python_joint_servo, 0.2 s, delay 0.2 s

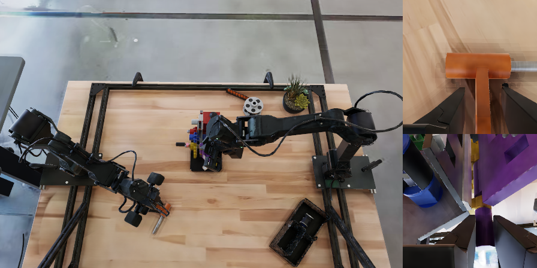R joints -2 102 79 -29 8 -170, 42 14 165, 16 60 -78, -97 25 0, 12. L joints -24 87 23 14 0 1, -133 170 16, -27 -57 -77, -90 43 0, 23. Camera -300 14 1030, 41 1 -91, 1 -100 0
right.servo_j([-0.034, 1.778, 1.385, -0.509, 0.139, -2.972])
right.gripper.move(0.012)
left.servo_j([-0.427, 1.514, 0.396, 0.237, 0.003, 0.012])
left.gripper.move(0.023)

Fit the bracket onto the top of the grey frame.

right.gripper.move(0.000)
left.servo_j([-0.426, 1.516, 0.400, 0.235, 0.003, 0.012])
left.gripper.move(0.000)
